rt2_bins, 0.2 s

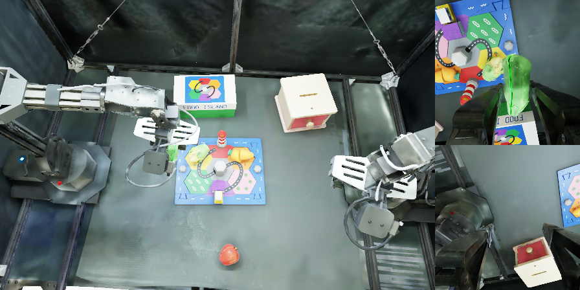R -80 -267 281, 0 0 -100, 25 97 0, 59. L 36 145 187, 0 1 -100, 10 99 1, 31. Camera -271 19 890, 41 1 -91, 5 -100 1

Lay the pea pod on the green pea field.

0 128 128 128 128 128 128 0 117 111 119 128 128 116 137
